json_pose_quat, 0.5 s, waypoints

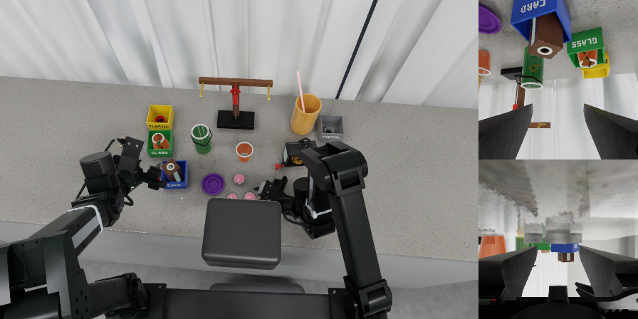R 301 -25 27, 34 83 -44, -93 38 0, 55. L 337 264 183, 74 -23 -63, 30 95 0, 55. Camera -17 17 920, 45 1 -89, 2 -100 0
{"right": {"position": [0.301, -0.025, 0.027], "rotation": [0.439, -0.474, 0.704, 0.295], "gripper": 0.055}, "left": {"position": [0.337, 0.264, 0.183], "rotation": [0.423, 0.138, 0.894, -0.063], "gripper": 0.055}}

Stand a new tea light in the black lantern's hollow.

{"right": {"position": [0.305, -0.017, 0.017], "rotation": [0.440, -0.473, 0.704, 0.295], "gripper": 0.056}, "left": {"rotation": [0.422, 0.138, 0.894, -0.064], "gripper": 0.056}}
